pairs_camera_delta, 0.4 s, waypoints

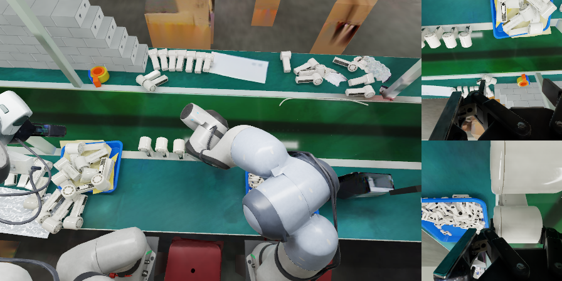R 106 28 1069, 56 39 73, 4 -89 45, 58. L -475 -31 672, -1 -2 100, -100 -6 -1, 85. Camera 1114, 2 -45 -89

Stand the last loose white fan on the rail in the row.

R: position x=+0 y=+6 z=+15 rotation rx=-0.6 ry=-0.8 rz=+0.4 grip=-41 | L: position x=+0 y=+0 z=+0 grip=-1
